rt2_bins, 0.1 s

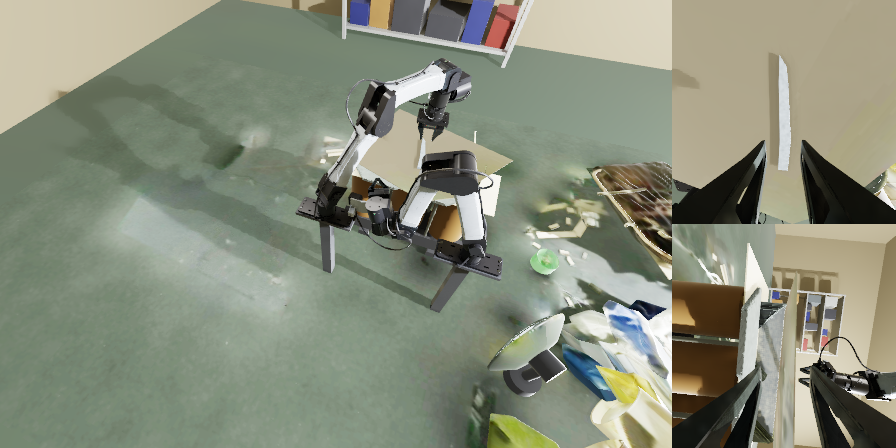R 105 101 90, 93 36 -5, 2 11 99, 51. L 342 -3 163, 9 3 -100, 13 -99 -2, 38. Camera -631 -46 877, 55 23 -81, 38 -93 0

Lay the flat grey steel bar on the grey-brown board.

1 128 128 128 128 128 128 122 128 128 128 128 128 128 153
